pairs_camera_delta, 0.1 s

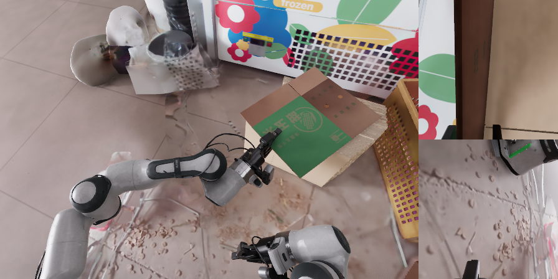R 88 398 788, -73 41 55, -67 -58 -46, 0. L 259 -22 873, 71 -67 20, 19 46 87, 34. Camera 1097, -10 -49 -87

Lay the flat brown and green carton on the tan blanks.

R: position x=+0 y=+0 z=+0 grip=-1 | L: position x=+0 y=+0 z=-1 rotation rx=+0.1 ry=+0.0 rz=+0.0 grip=+9
